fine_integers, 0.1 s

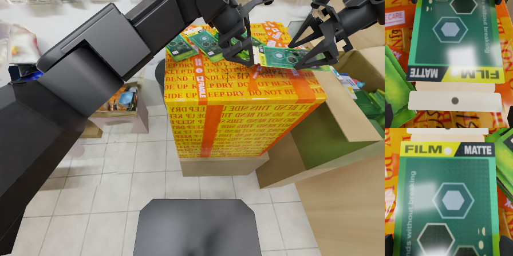R 590 -244 70, 7 58 -81, 99 -11 1, 83. L 608 -122 68, -6 -71 -70, -99 10 -1, 92. Base. Camera 219 26 327, 50 0 -87, 1 -100 0
59047,-24435,6999,-19815,-17777,-6453,8277,60752,-12211,6845,16520,-18415,7032,9186,0,0,0

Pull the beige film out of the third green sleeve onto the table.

59039,-24420,7012,-19796,-17790,-6455,7677,60807,-12532,6739,16567,-18395,7029,9161,0,0,-3
